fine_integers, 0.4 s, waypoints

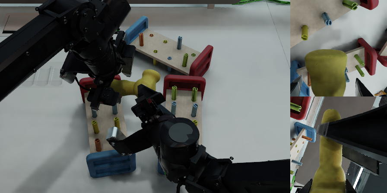R 331 -5 199, 94 32 -10, -3 37 93, 37. L 360 44 189, 21 -26 -94, 91 -30 28, 62. Camera -114 1 746, 63 -1 -78, -1 -100 0
33125,-486,19893,7645,16336,11363,3714,36043,4442,18939,22969,16093,321,6169

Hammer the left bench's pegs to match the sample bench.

33132,-534,19826,7631,16355,11293,0,35344,5358,22079,22925,16118,298,6194
